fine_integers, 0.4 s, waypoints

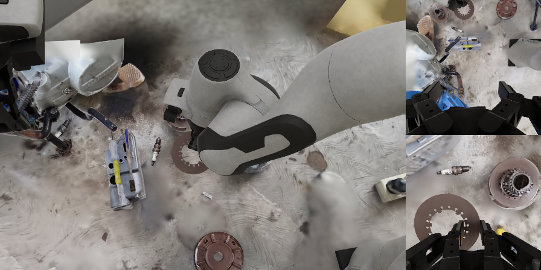R 368 53 98, 2 11 -99, 88 -47 -3, 25. L 299 304 521, 0 0 -100, -100 2 0, 85. Camera 0 104 1019, 37 -6 -93, -17 -99 0
36801,5281,9845,-26191,-15733,-1187,2507,29890,30378,52068,22007,-22366,49,8495

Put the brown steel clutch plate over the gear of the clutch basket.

45979,4214,10485,-28474,-12277,-355,0,29891,30377,52066,22010,-22370,62,8493
